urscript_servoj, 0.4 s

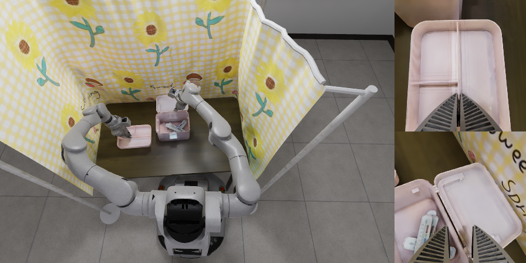R joints 13 7 -81 -32 26 -51 49, 685 107 172, 26 31 -91, 92 -37 14, 40. L joints -37 65 140 -73 -35 -2 -60, 502 411 88, 2 -26 -97, -99 -10 1, 2. Camera -155 -40 1425, 47 0 -88, 2 -100 1
servoj([0.2251, 0.1279, -1.4150, -0.5662, 0.4610, -0.8975, 0.8577]) # right
rq_move(171) # right
servoj([-0.6499, 1.1260, 2.4359, -1.2778, -0.6107, -0.0366, -1.0550]) # left
rq_move(251) # left

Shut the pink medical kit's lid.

servoj([0.1672, 0.0746, -1.2438, -0.5973, 0.5739, -1.0319, 0.6186]) # right
rq_move(170) # right
servoj([-0.6618, 1.1195, 2.4439, -1.2770, -0.6135, -0.0384, -1.0510]) # left
rq_move(255) # left
